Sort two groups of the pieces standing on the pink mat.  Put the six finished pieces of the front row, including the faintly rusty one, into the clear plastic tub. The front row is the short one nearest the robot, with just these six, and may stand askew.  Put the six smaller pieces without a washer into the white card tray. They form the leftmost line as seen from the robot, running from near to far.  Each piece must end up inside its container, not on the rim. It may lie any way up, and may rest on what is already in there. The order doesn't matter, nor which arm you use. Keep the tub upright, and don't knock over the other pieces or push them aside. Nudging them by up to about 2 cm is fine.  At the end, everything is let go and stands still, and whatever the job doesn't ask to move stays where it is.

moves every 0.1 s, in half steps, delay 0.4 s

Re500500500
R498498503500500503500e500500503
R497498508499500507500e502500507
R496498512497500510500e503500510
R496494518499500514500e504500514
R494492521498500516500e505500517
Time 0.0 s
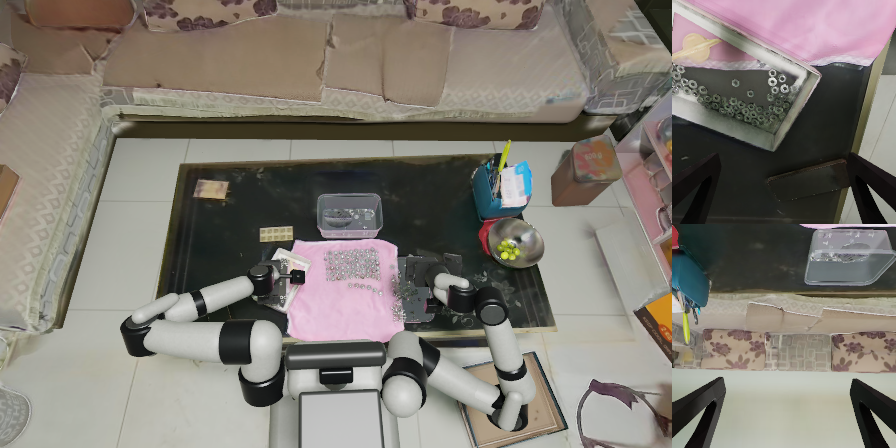C561 R561736361498562578400501496089e602751272 L451802360499600502506502400089e400714304

R492492527498502519500e507500521
R492490529497502520500e507498523
R490492533495500522500e507498526
R488490534493502525500e508498529
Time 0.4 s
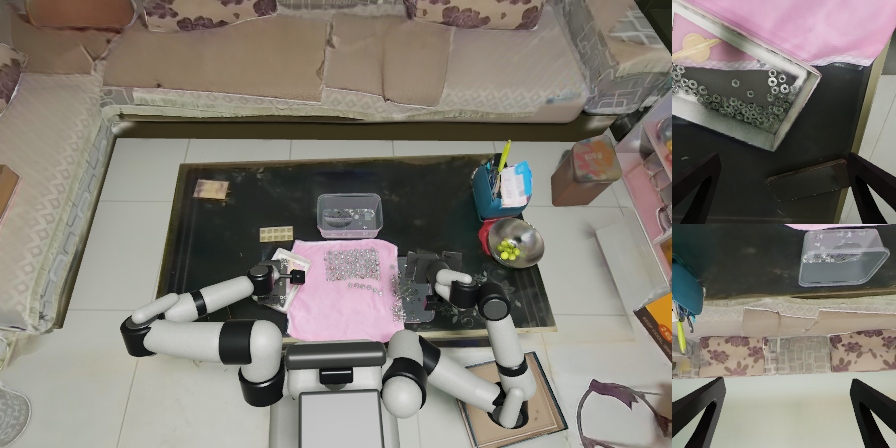C561 R560737364492564576400492496089e602752274 L451802360499600502506502400089e400714304

R487490539492502527500e508496532
R486490540493502528500e508494532
R484492543493502528500e508494532
R482492545491502528500e507492536
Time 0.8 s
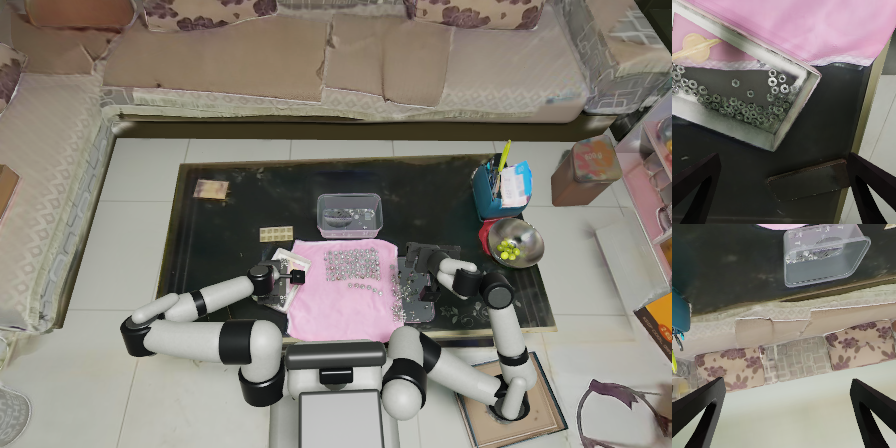C561 R559737370482566573403476499089e604752278 L451802360499600502506502400089e400714304

R481492546488502529500e509490540
R478490547488504529500e507488539
R477494548486504527500e507486539
R477496548485504529500e506486541
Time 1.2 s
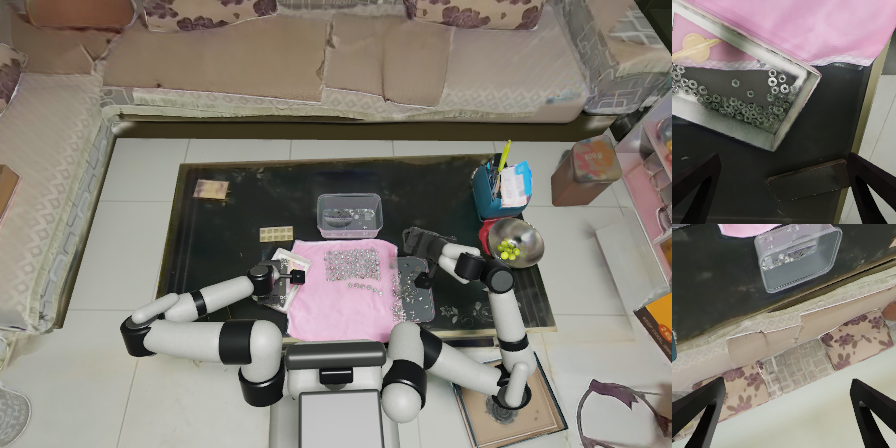C561 R556737378470567568410456503089e605751285 L451802360499600502506502400089e400714304

R476500550483506528500e505484539
R474500549482506526500e505482539
R471506546480506525500e503480538
R471508546480508522500e501478537
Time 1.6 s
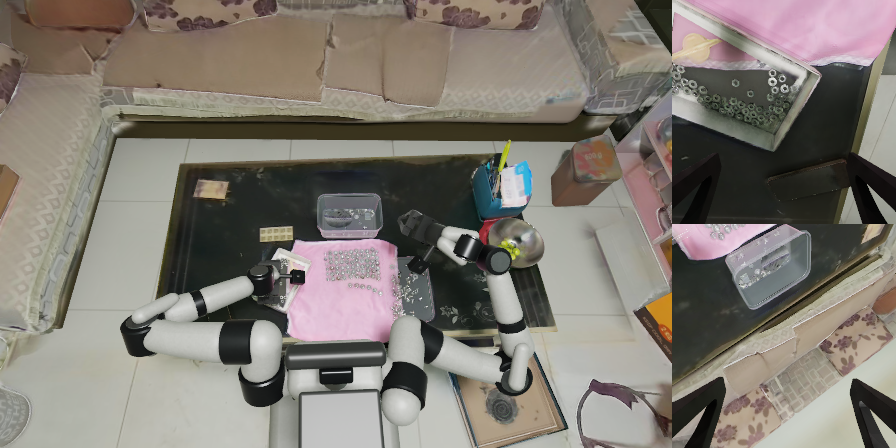C561 R551739387457567560422439512089e606749292 L451802360499600502506502400089e400714304

R469514542480510520500e503476535
R469518539478510518500e501474534
R469524536476510517500e500472533
R470530532476512514500e498472532
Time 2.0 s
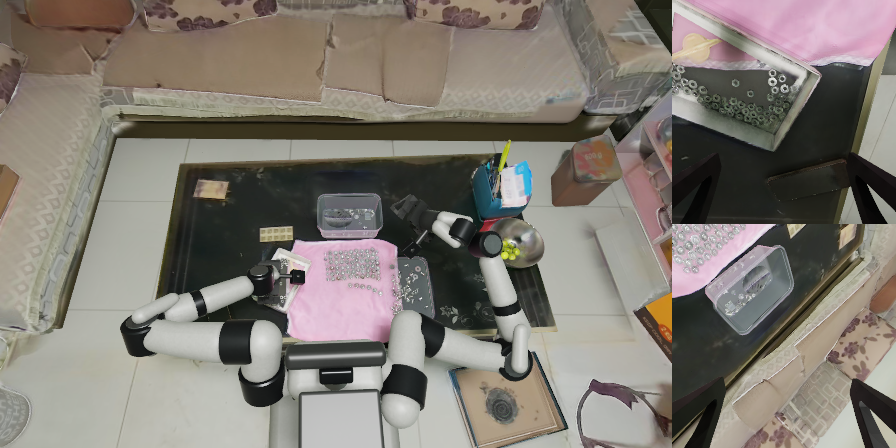C561 R546743396446567551435429526089e607747299 L451802360499600502506502400089e400714304

R471530528477512510500e498470529
R471536520477512507500e496468528
R474542517475512506500e496468525
R477546510475512503500e495468522
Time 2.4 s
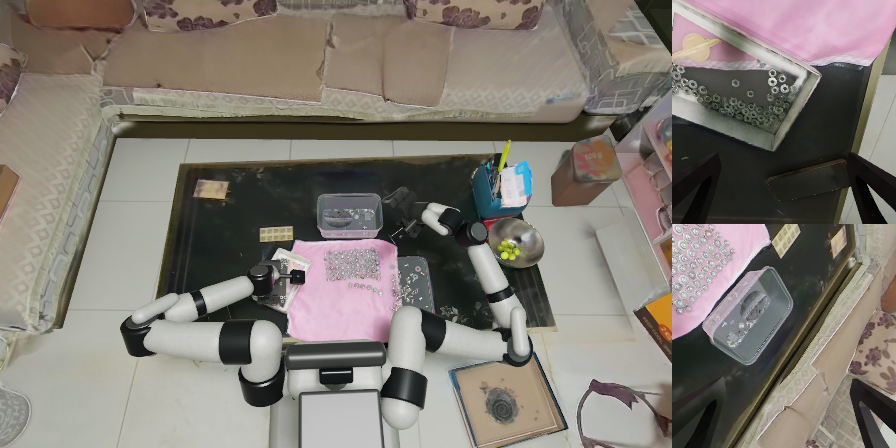C561 R539750402440569541447428545089e607742306 L451802360499600502506502400089e400714304

R481548505474514500500e495468519
R484548500477514497500e495466516
R489552494478514495500e494466513
R494554488478516493500e495468509
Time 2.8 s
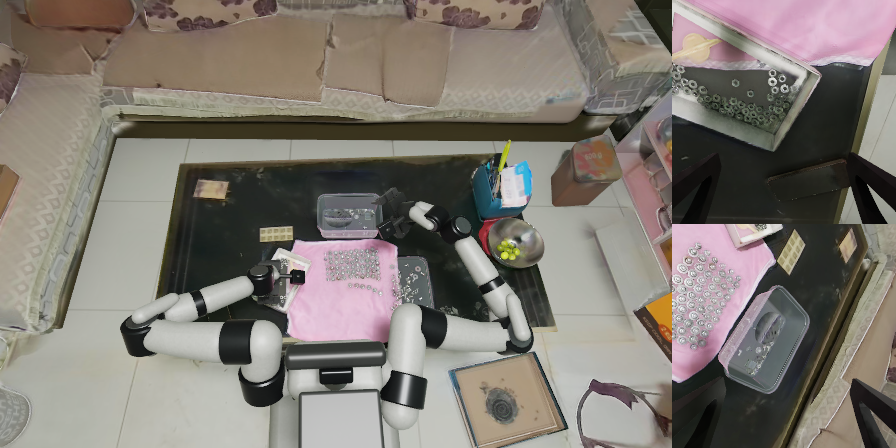C561 R532762404439574530455437563089e606737311 L451802360499600502506502400089e400714304

R498556483479516491500e494468508
R505558478480514490500e495468506
R510556475481514488500e495468503
R517552472483514486500e496470502
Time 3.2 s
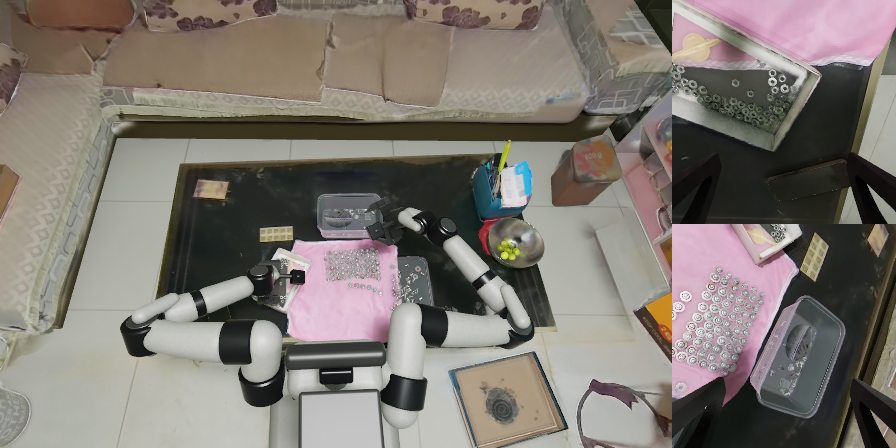C561 R528775401443580520460451578089e605732314 L451802360499600502506502400089e400714304

R519550469484514485500e494470501
R525548469485514483500e496472499
R526546467487512484500e494474498
R528540468490510484500e495474496
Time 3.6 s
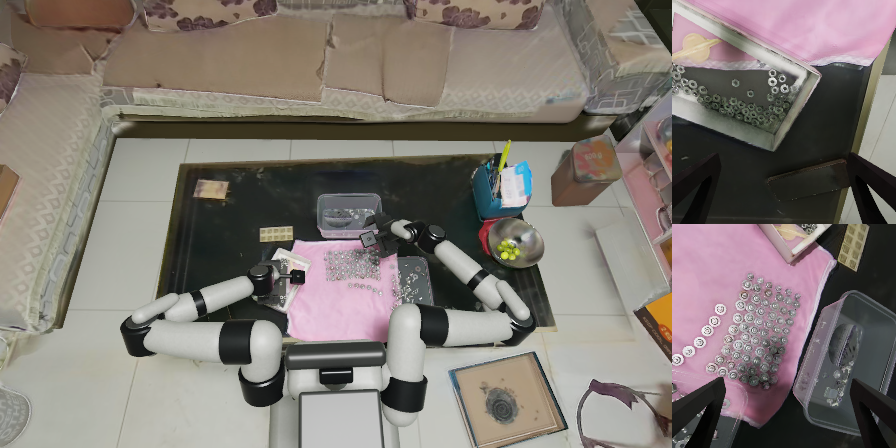C561 R528788394450586511464468588089e604727315 L451802360499600502506502400089e400714304

R530538468490510484500e495476496
R531532471491510485500e497478495
R531528474494510485500e497480495
R530524475494508485500e497482495
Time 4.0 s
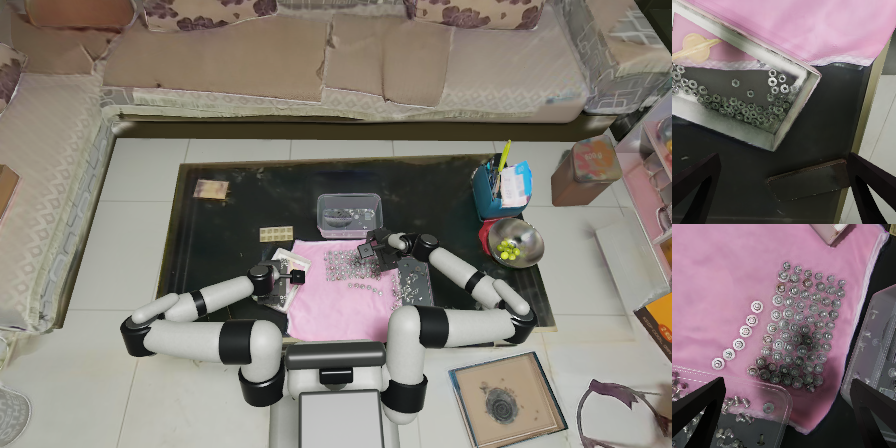C561 R532800385460591503468483593089e603722314 L451802360499600502506502400089e400714304

R527520478494508488500e498484496
R525514484497506490500e499488494
R520512488499504492500e499490494
R517508491501504493500e498492496
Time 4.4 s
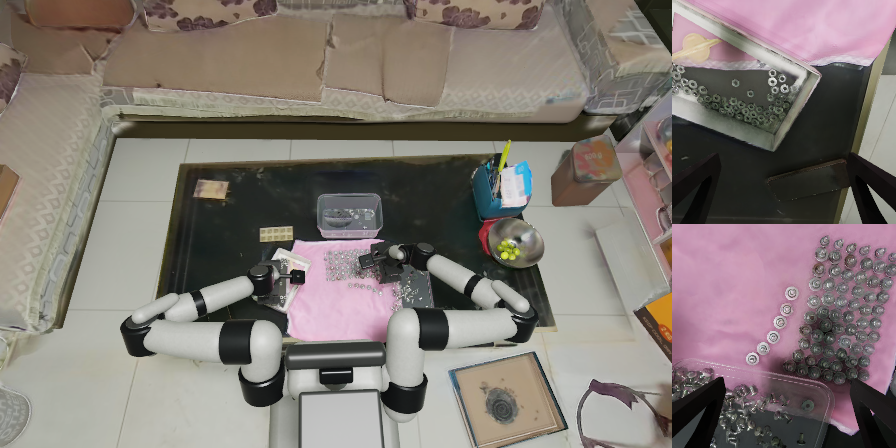C561 R537807377468595497472494596089e602719314 L451802360499600502506502400089e400714304

R510502497e500494497
R508498506e498496499
R506496505
R505496504
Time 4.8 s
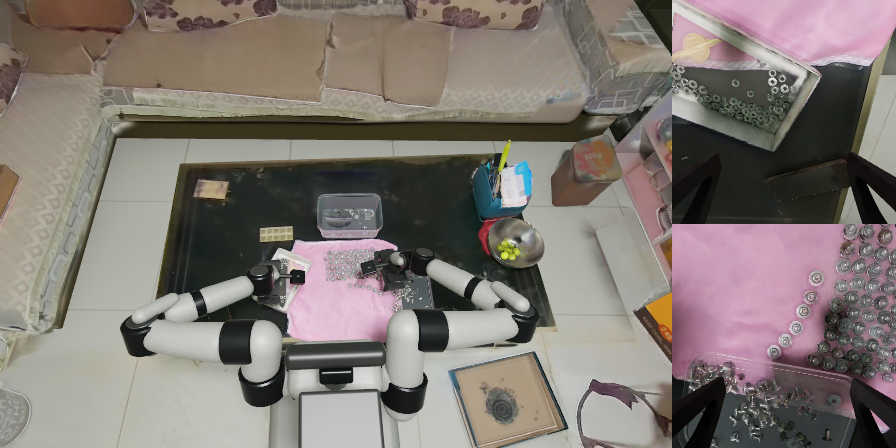C561 R540810372473596494475499597089e602718313 L451802360499600502506502400089e400714304

R506498505
R506498505
R505498504
hold
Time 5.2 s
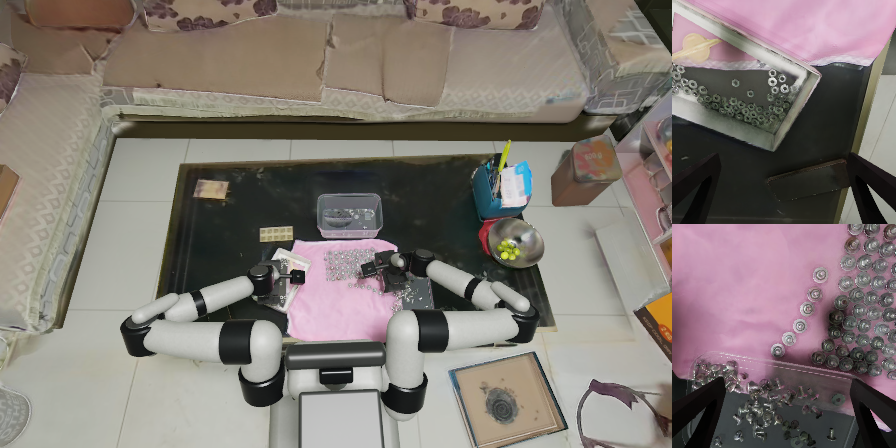C561 R540810372473596495475498597089e601717313 L451802360499600502506502400089e400714304

hold
hold
hold
R500510497499502502460 L526510513501500496460
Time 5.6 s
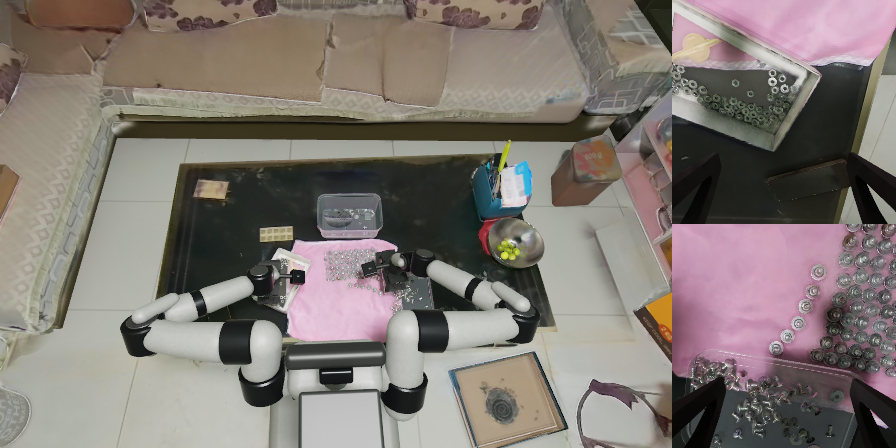C561 R541810373474596496476498597089e602717313 L451802360499600502506502400089e400714304

R499518494499504502460 L550520527500498490460
R500524490496506502460 L559524531500500490460
R498528486495506503465 L559526529500498490463
R496528489496506505481 L562526531501498488479e522536546
R491524488496506505493 L558522530501498486493e522530540
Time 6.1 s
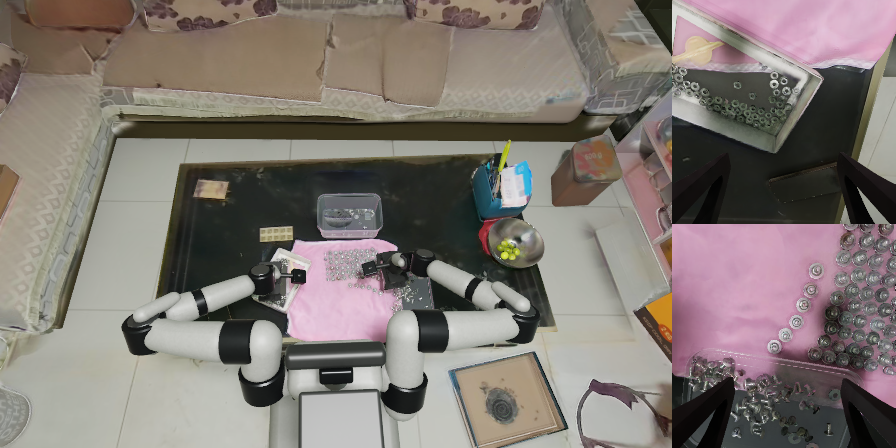C561 R541811373473596497477496597055e602717313 L455803362501600502506502400055e401717307

R490526487496508505500 L558522530500500487500
R490528490495508506500 L564522535503500487500
R491526488495506506500 L560524530501498488500
R490526490495506506500 L560526524500498487500
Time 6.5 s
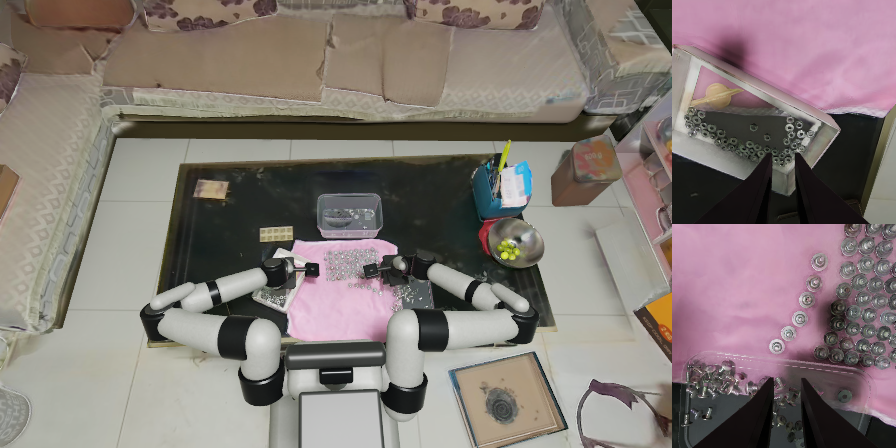C561 R542815372473596497481497598019e602719313 L466808367509600501508500400016e405726316

R489526491496506505500 L561526533500498487500
R489526491496506505500 L558524530500498487500
R488524493496506505500 L560528527501498486500
R491524493495506506500 L557530527503498487500
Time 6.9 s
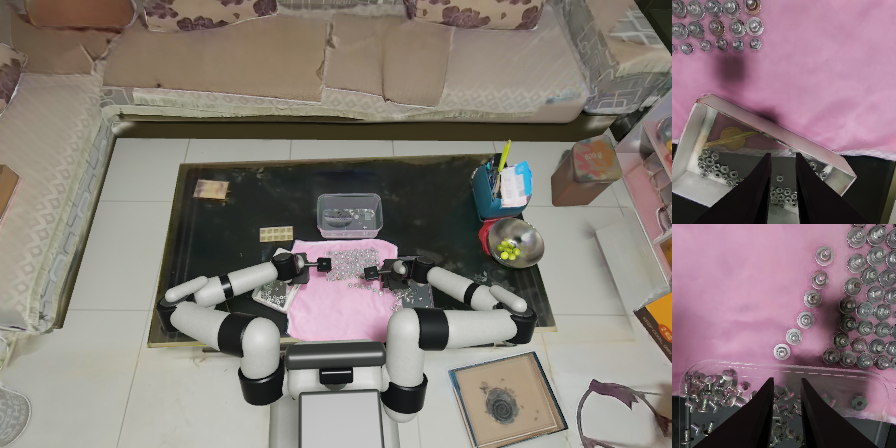C561 R543820371471596498486498599019e602721313 L477812374517599503508501400017e409734322

R491524495495506506500 L553530524501500488500
R491516495498504506500 L533518516501500493500
R487512497498502506500 L516520515502498494500
R487510497498502506500 L509526512502498494500
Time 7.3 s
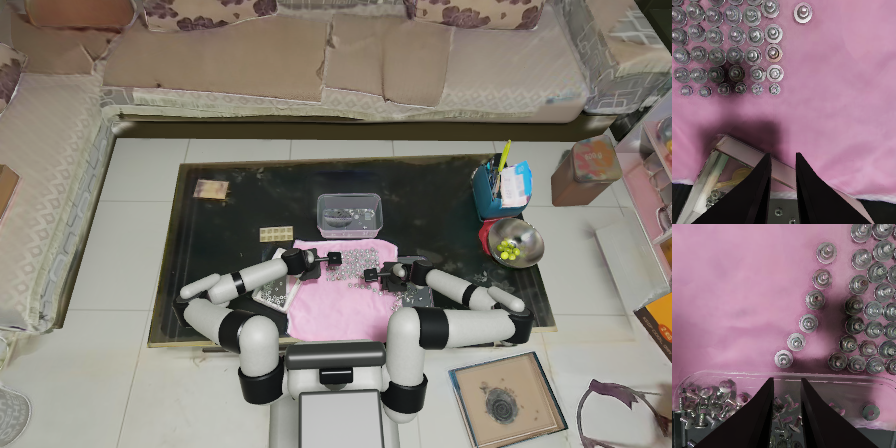C561 R542824370470595498490499599019e602724314 L488817380525597503511501401017e414742326

R487512497498504506500 L505532507501498496500
R486508499 L506524505501500496500
R487506500 L507516508504500495500
R489504501 L504514508
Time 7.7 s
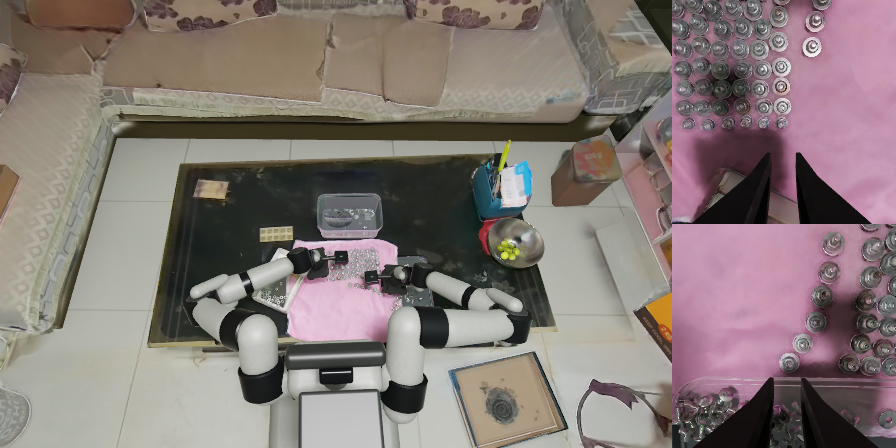C561 R543827369469595497492500600019e602726314 L493822382530595503511500401017e418747328

R490504503 L501514506501498498500
R488504503499502504500 L501512506
R488504503 L502512507502498497500
R487504500 L504512508
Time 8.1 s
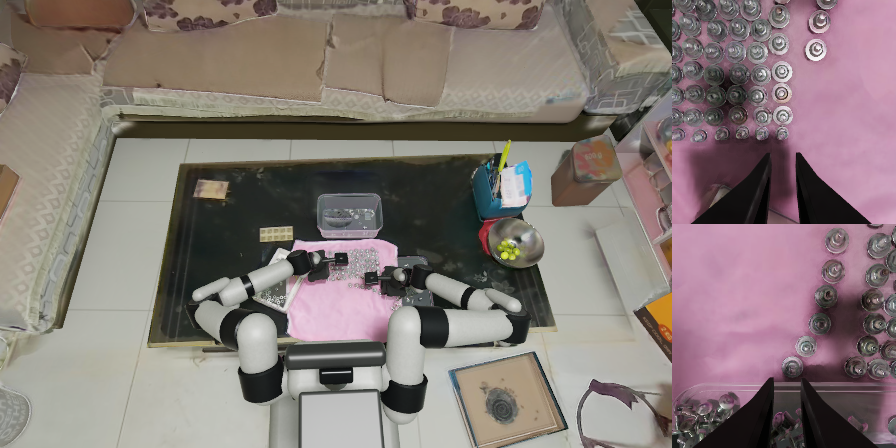C561 R543829369468595498494500600019e601727314 L494826382532595503510500401017e418750327

R490502500 L501510506
R490502503 L501504506
R490500503 L501500506
R489500501 L501500506
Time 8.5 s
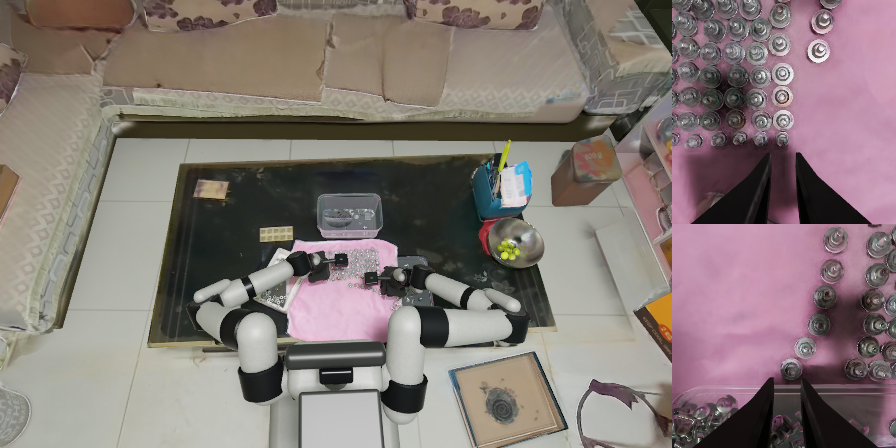C561 R542830369467594498494500600019e601727314 L494828382534594504511500401017e419752327

R490500500 L501502506
R491500498 L501502506
R496500499
hold
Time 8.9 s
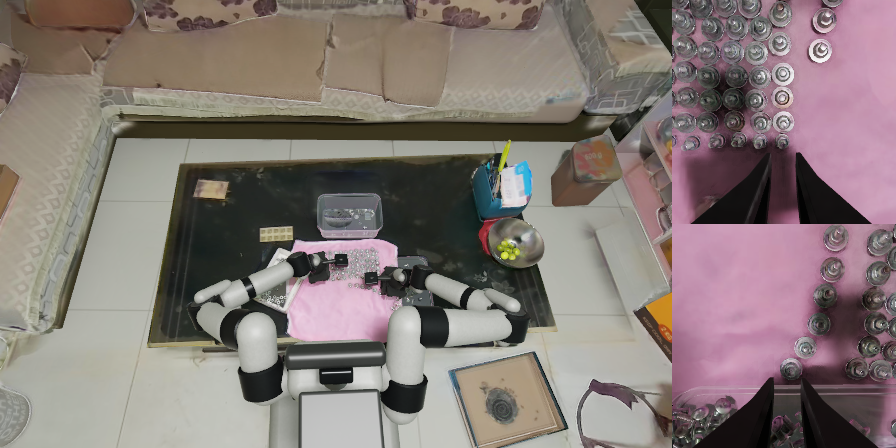C561 R542830369467594498495500600019e601728315 L495828382534594503511500401017e419752327

hold
hold
hold
R499506504 L506510499
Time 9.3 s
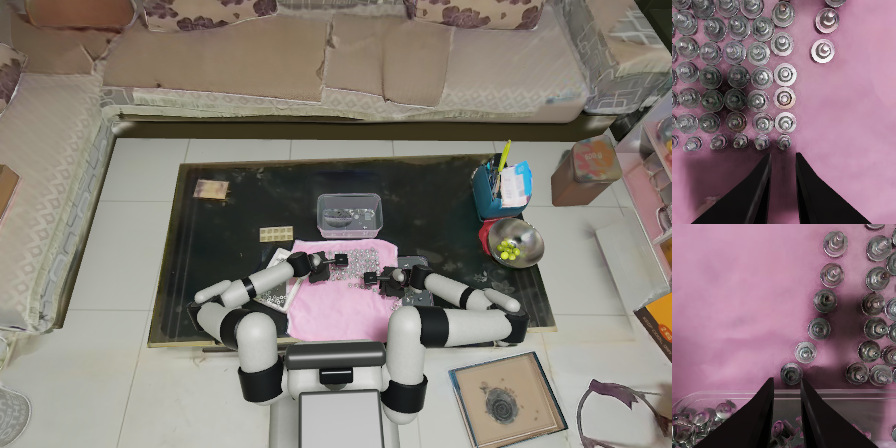C561 R541830369466594498495501600019e601728315 L495829383534594504512500401017e419753327

R499512507 L511520499
R499522504 L509530495
R497530500 L507532495
R498522499500500500481 L501522496498500499483
R500508500501500498481 L501508496498502499483
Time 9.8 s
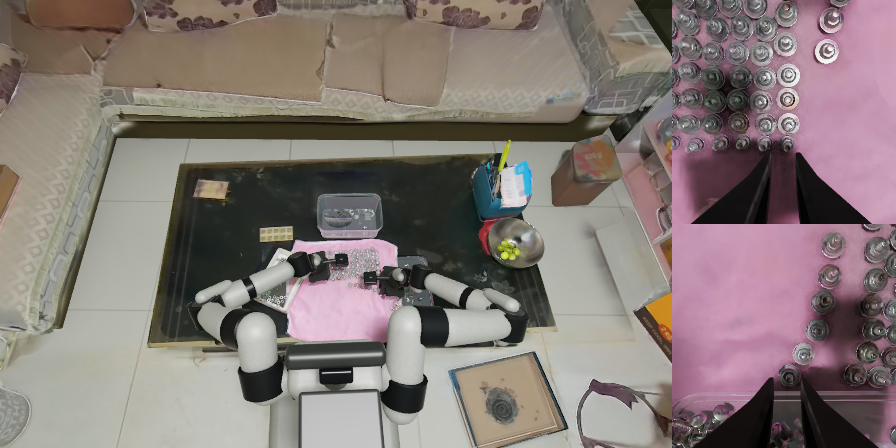C561 R541831370466594498495501600019e601729315 L495830383533594505512501401017e420754327

R502500504501500498491 L501500496498502499494
R503500502501498498491 L498502496
R502500501501498498491 L498502496
R505500504 L498502496
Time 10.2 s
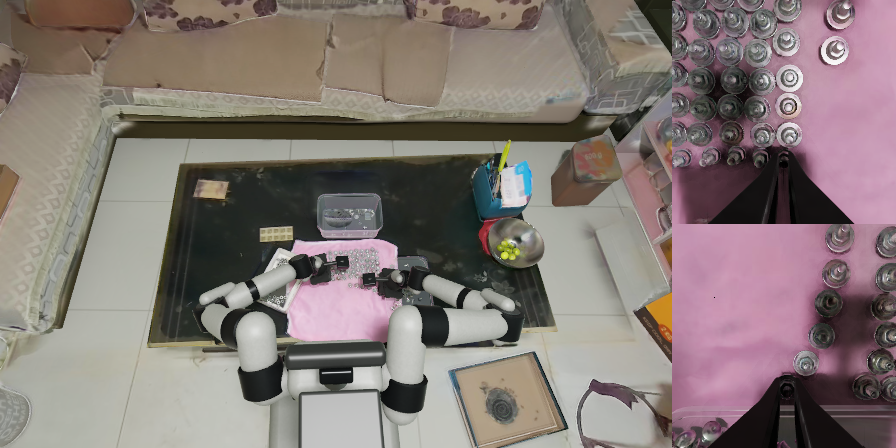C561 R541835369465594497495502600010e600732316 L496834383534594505512501401004e421756326

R506470499 L497470495
R505438497 L495440493
R507424495 L497426495
R510430497 L497428500
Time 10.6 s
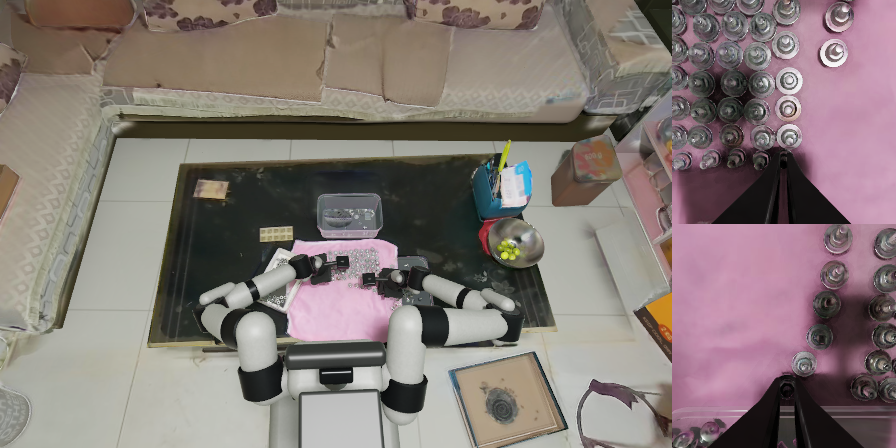C561 R541835370465594497495501600010e601731316 L496834383535594505512501401004e420755327

R508462493 L496460499
R505486494 L498484499
R506502492 L500498497
R505504491 L499498494
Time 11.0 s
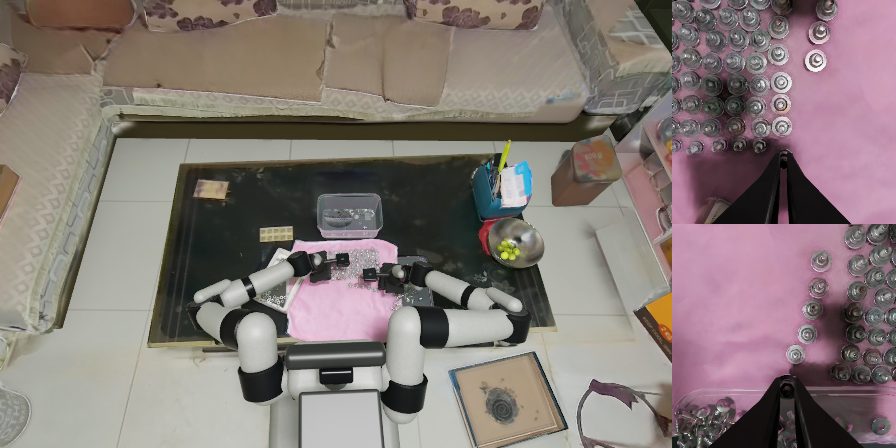C561 R540822371465594499494499600010e602725314 L496823382535594504511500401004e418751327

R503502492 L501498496
R502502494 L501498496
L501498496
hold
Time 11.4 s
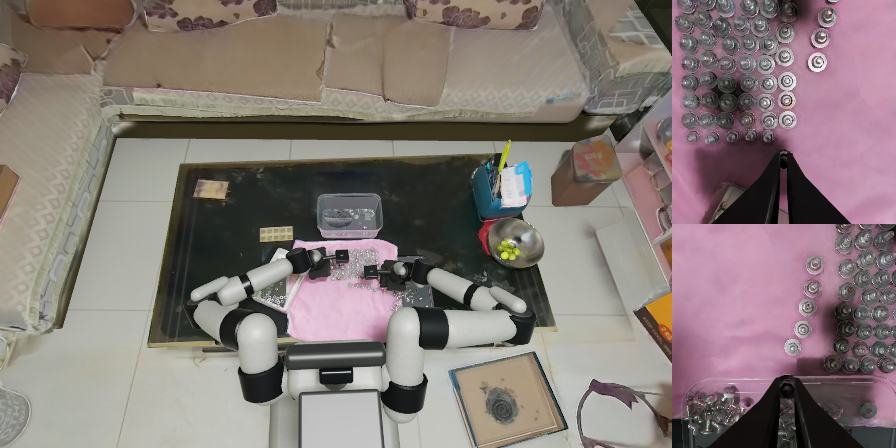C561 R541820371466594499494499600010e602722313 L495821383534594505511501401004e417749327

hold
hold
hold
R495492529502500497491 L485496503
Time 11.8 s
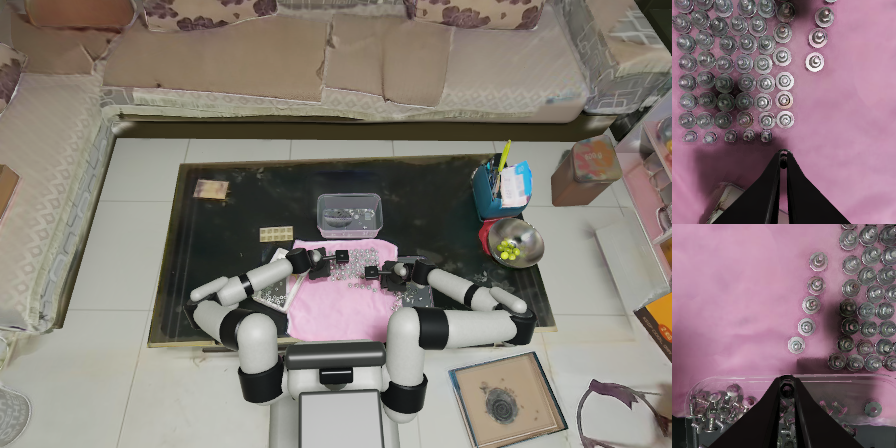C561 R541820370466594498495500600010e602722313 L495821382535594504511501401004e417749327

R491482557502500494491 L469494506
R484476569505498494491 L464494510
R481468582509496495491 L468494508
R484474579509496492491 L473492509
R484472584509496492491 L470490512
R484476562508496496491 L478492508
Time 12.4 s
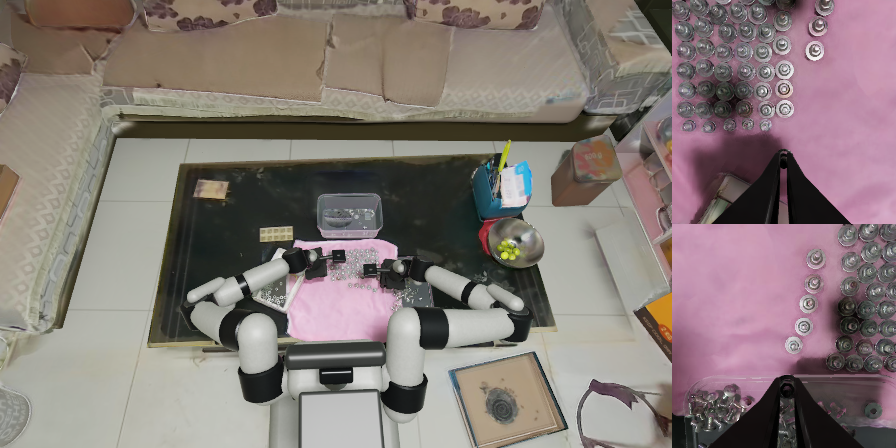C561 R540819376469595497495502600010e600724316 L490821382534594503512499401004e415747325

R486476563509498495491 L477496507
R490476571506498492491 L477494507
R483470583507498491491 L467494510
R484470566509498495491 L475496509
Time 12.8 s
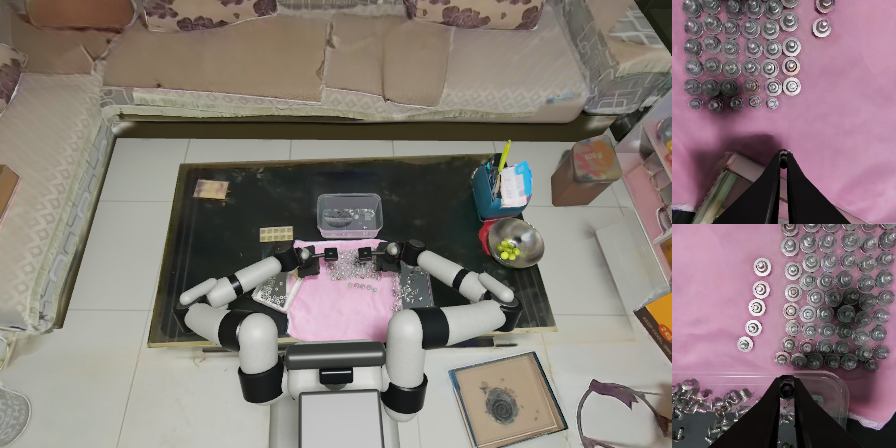C561 R538815388473596500493499600010e597727323 L485820384534594503512499401004e412745323

R482476562508496496491 L475498509
R487480571506496492491 L473498509
R483474583509496492491 L463498511
R474472561508496496491 L470500509
